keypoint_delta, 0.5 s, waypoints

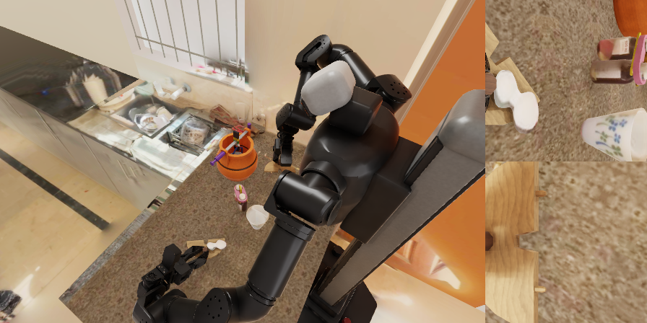R 181 936 829, 1 98 20, -100 0 5, 18. L -152 954 386, 56 50 66, 77 0 -64, 18. Camera 987, 0 75 66, 100 0 0

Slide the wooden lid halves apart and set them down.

R500523499481500501517500499 L500507503512499490491500508
